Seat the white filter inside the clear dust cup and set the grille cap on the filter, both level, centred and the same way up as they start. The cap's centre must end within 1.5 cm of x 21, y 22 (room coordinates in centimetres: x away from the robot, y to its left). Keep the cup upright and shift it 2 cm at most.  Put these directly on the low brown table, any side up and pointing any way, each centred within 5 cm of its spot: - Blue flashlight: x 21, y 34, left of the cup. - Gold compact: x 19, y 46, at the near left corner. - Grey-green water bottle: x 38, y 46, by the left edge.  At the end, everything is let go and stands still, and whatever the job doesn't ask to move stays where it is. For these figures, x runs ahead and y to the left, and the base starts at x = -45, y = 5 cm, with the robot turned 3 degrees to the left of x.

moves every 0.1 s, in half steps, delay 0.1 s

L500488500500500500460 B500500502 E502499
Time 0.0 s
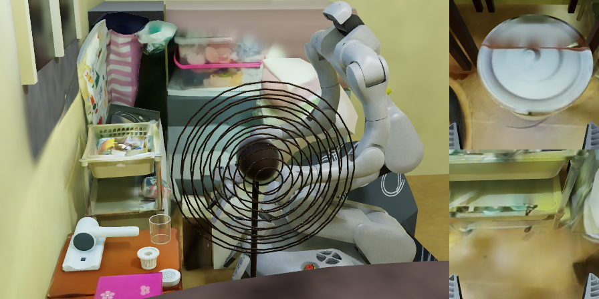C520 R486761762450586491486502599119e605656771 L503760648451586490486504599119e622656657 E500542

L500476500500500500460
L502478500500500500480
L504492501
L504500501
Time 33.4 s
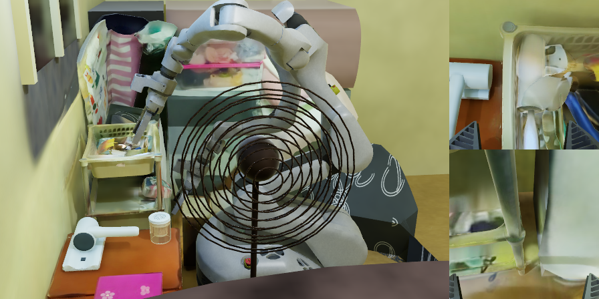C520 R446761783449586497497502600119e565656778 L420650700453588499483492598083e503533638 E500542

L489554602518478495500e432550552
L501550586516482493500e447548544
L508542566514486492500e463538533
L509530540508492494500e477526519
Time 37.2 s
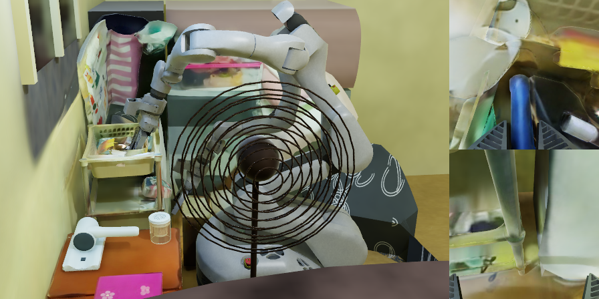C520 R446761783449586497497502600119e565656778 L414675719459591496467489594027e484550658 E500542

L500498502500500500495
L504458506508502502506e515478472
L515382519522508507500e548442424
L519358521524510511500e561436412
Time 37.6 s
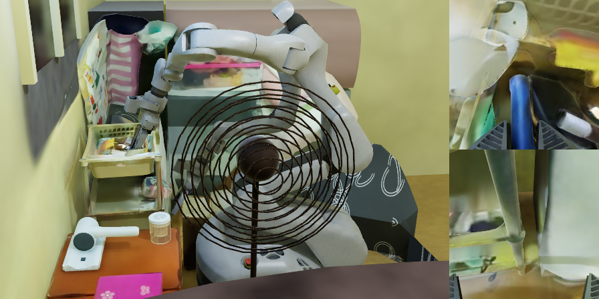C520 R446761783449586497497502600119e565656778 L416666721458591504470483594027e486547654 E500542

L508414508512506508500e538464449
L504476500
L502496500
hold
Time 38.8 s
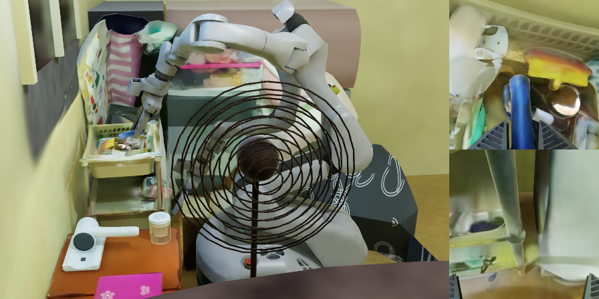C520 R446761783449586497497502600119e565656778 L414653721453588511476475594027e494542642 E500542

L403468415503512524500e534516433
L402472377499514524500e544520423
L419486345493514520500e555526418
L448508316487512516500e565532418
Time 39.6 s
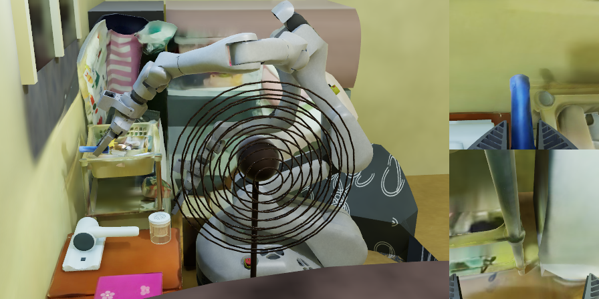C520 R446761783449586497497502600119e565656778 L395655664440579514501483599027e513551617 E500542

L535544411492500494500e531518477
L515516462e514508490
L502504488
L498500496
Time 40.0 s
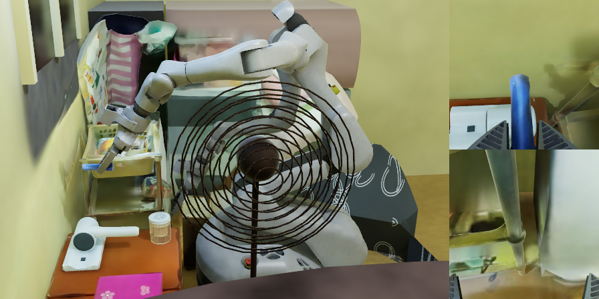C520 R446761783449586497497502600119e565656778 L400661653443581512500486599027e519554613 E500542

L498500496
L498500496
L498500496
hold
L504524486498498498500e498506500
L525584457494496498500e498524494
L560660428488494496500e500548488
L599704423486496494500e507566484
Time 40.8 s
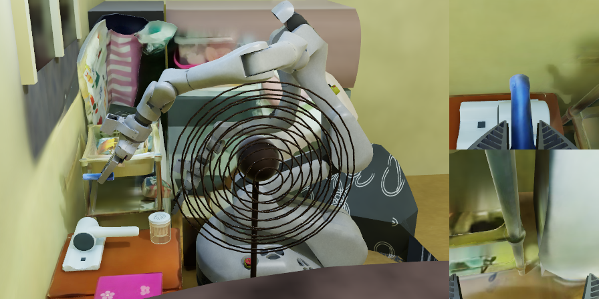C520 R446761783449586497497502600119e565656778 L405677644443582506498492600027e519559612 E500542

L636718438488502494500e513576482
L667706465492508494500e523576483
L670668495498512494500e529568485
L650622517504510494500e526552489
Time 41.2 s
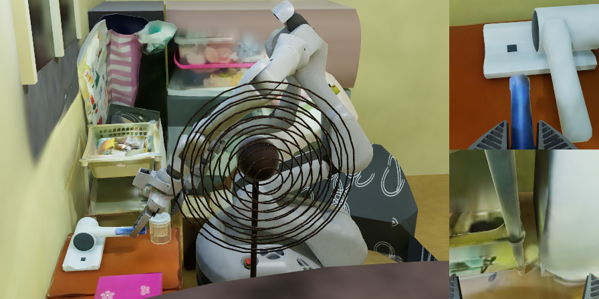C520 R446761783449586497497502600119e565656778 L435717634446584503504499600027e522572609 E500542

L601572519504506496500e518534493
L542528511e508514496
L512508506
L506504504
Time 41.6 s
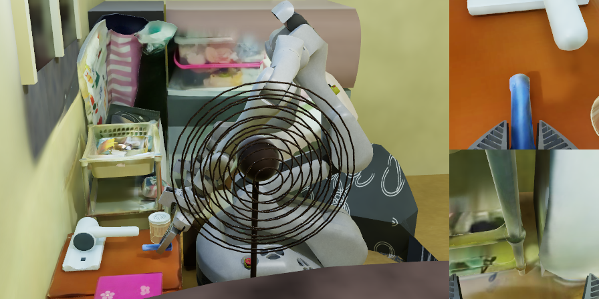C520 R446761783449586497497502600119e565656778 L447726636448585505507498600027e525577608 E500542

L506502502
L506502502
L506502502
L502502502
hold
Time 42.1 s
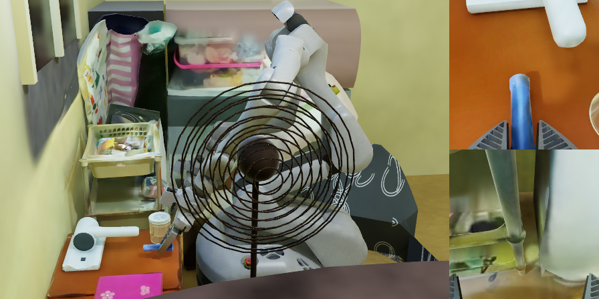C520 R446761783449586497497502600119e565656778 L448726637448585506507498600027e524578608 E500542

L502510500e492506504
L502528500e476516509
L500532500e472518513
L506524500e484512507
L504508500
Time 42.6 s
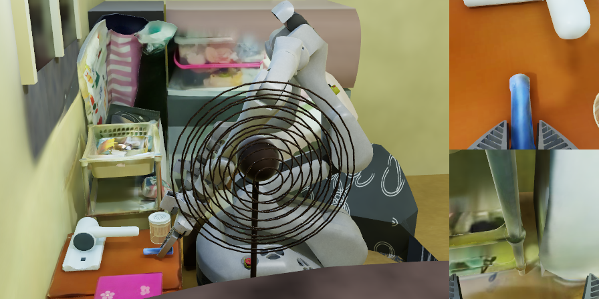C520 R446761783449586497497502600119e565656778 L448730637448585506507498600027e522580609 E500542

hold
hold
hold
L498500498500500500532
L498500498500500500532
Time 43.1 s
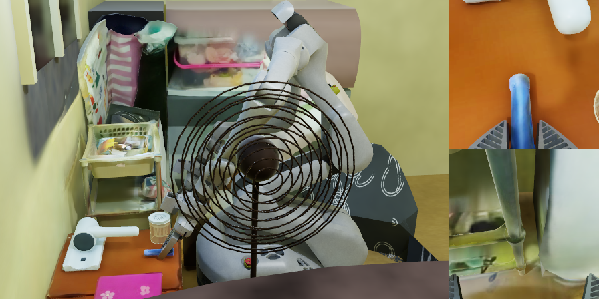C520 R446761783449586497497502600119e565656778 L448731637448585506507498600040e522580609 E500542

L498488498500500500518
L500476498
L498468500
L496466500
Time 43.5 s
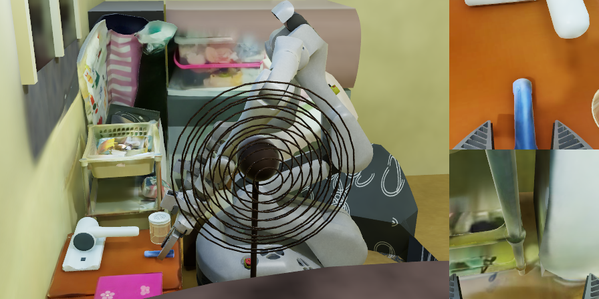C520 R446761783449586497497502600119e565656778 L449727637448585506507497600057e525578608 E500542

L496466500
L496472500
L496484500
L498494500
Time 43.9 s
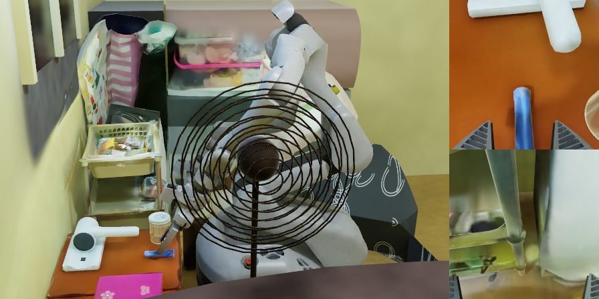C520 R446761783449586497497502600119e565656778 L448722637448585506506497600057e530576606 E500542

hold
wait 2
L486494494498500500500e492494502
L447472476492500500500e472480509
L391434460484498499500e445460518
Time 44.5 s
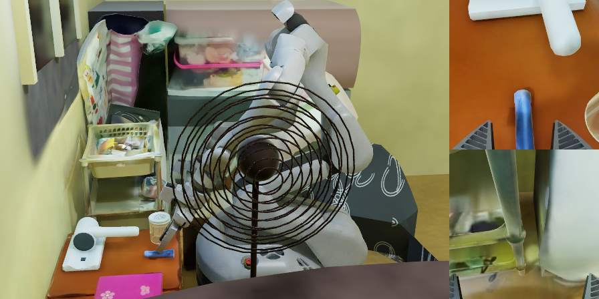C520 R445761783449586497497502600119e565656778 L444720635448586504506499600057e527573607 E500542

L345392469482500499500e423440531
L324354504484502497500e412424547
L322318554490506498500e412414561
L346298613496512498500e419410573
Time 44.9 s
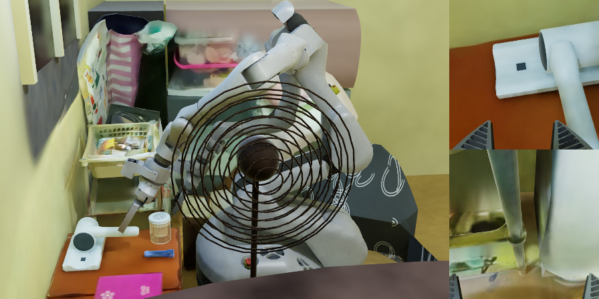C520 R445761783449586497497502600119e565656778 L410691635449586496506508599057e513561615 E500542

L380290660500516498500e433410580
L421298691504522498500e447416580
L463326693506526496500e463430573
L492364662506524496500e476446559
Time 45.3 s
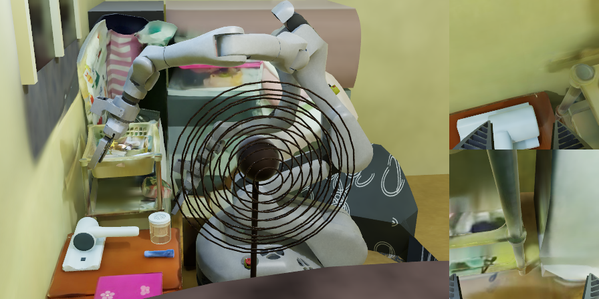C520 R445761783449586497497502600119e565656778 L393651671451587506519504598057e502546629 E500542

L504420602504516496500e487468538
L503468542502506498500e495486516
L502494510
hold
